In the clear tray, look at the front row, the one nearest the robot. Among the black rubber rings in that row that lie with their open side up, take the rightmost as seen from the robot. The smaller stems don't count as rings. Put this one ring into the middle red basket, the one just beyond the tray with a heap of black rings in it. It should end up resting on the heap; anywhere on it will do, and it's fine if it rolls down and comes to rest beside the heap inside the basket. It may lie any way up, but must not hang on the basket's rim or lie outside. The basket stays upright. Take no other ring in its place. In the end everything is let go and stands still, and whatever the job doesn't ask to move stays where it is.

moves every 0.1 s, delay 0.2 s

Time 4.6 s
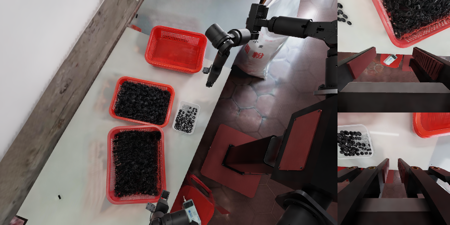C576 R554771357501600500536499593022e599723405 L490768207498600503538498592086e516741165

R495502485
R495502485
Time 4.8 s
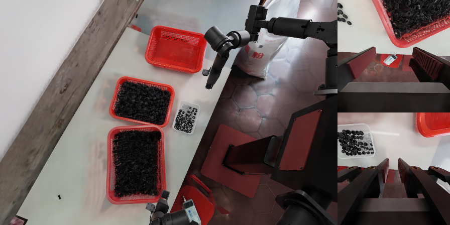C576 R553772355501600500536500593022e598723403 L490768207498600503538498592086e516741165

R496501485
R496501485500499500500
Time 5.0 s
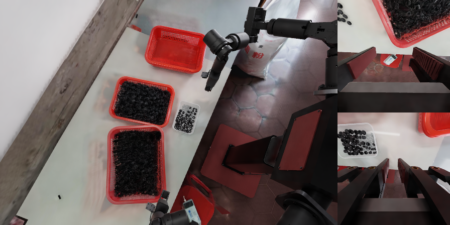C576 R552772351501600500535500594022e597723400 L490768207498600503538498592086e516741165

R496501489
R496502489
